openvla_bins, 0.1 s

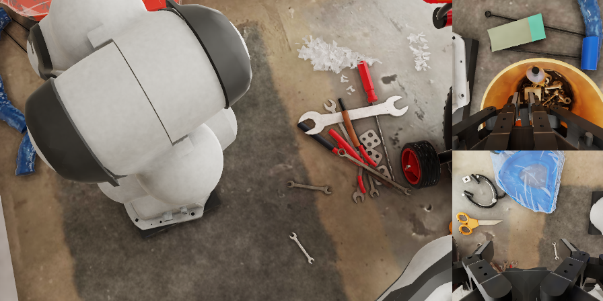R 367 250 712, -1 27 96, -92 39 -11, 85. L -248 -136 1025, -3 50 86, -56 -73 40, 12. Camera 1072, 0 -25 -97

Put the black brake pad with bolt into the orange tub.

128 128 128 128 128 128 255 128 128 128 128 128 128 77
